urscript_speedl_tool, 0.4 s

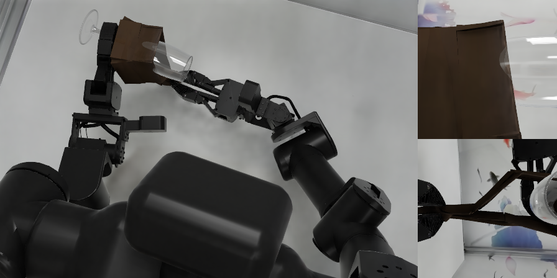R -73 1154 339, -92 10 38, 39 -1 92, 9. L -192 991 395, 9 -9 99, 4 100 8, 8. Camera 1301, 0 98 18, 100 0 0

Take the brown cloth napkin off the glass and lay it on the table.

speedl(in_tool([0.004, 0.001, -0.045, 0.00, 0.00, 0.00]), a=5) # right
rq_move(255) # right
speedl(in_tool([-0.031, 0.016, 0.008, 0.00, 0.00, 0.00]), a=5) # left
rq_move(254) # left
